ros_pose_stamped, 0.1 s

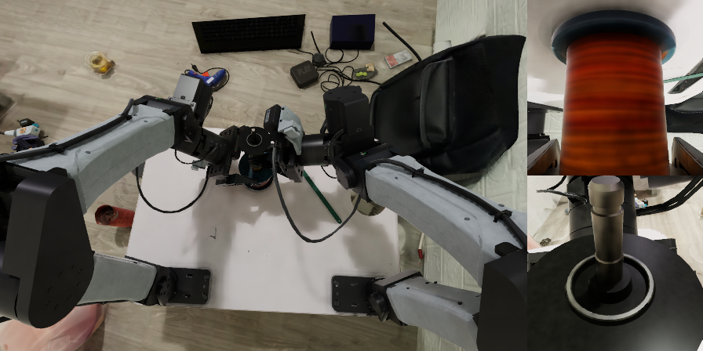R 261 37 384, 3 94 -35, 98 -9 -17, 29. L 251 39 332, -13 -78 -62, 99 -15 -2, 73. Camera 84 4 871, 26 3 -96, 5 -100 -2
right_pose: {position: {x: 0.2613, y: 0.0370, z: 0.3845}, orientation: {x: -0.640, y: -0.514, z: -0.372, w: 0.435}}
right_gripper: {position: 0.0291}
left_pose: {position: {x: 0.2511, y: 0.0393, z: 0.3316}, orientation: {x: 0.679, y: 0.589, z: -0.336, w: 0.280}}
left_gripper: {position: 0.0730}

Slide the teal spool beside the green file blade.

right_pose: {position: {x: 0.2533, y: 0.0376, z: 0.3787}, orientation: {x: -0.624, y: -0.533, z: -0.397, w: 0.411}}
right_gripper: {position: 0.0000}
left_pose: {position: {x: 0.2498, y: 0.0393, z: 0.3297}, orientation: {x: 0.682, y: 0.588, z: -0.335, w: 0.277}}
left_gripper: {position: 0.0316}
